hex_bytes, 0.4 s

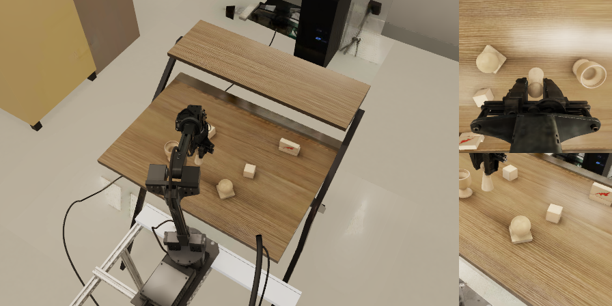R -90 974 708, -1 100 0, -85 -1 52, 19. Camera 1102, 0 81 58, 100 0 0

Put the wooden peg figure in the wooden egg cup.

7ACA787F38087D8821E45
